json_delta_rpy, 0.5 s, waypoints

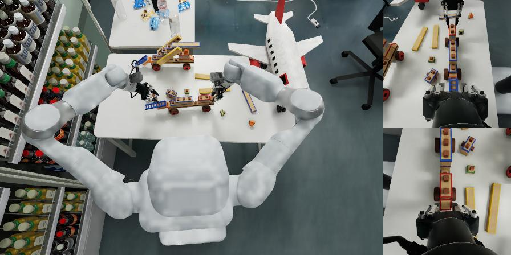R 516 -168 94, -1 25 -97, 100 3 0, 31. L 513 132 151, 1 -50 -87, -100 -3 0, 41. Camera -27 -25 1216, 32 -1 -95, -6 -100 -1

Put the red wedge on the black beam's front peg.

{"right": {"position": {"x": -0.7, "y": 1.8, "z": -10.2}, "rotation": {"roll": 0.4, "pitch": 0.3, "yaw": -0.5}, "grip": 0.00}, "left": {"position": {"x": 0.1, "y": 0.1, "z": -0.2}}}
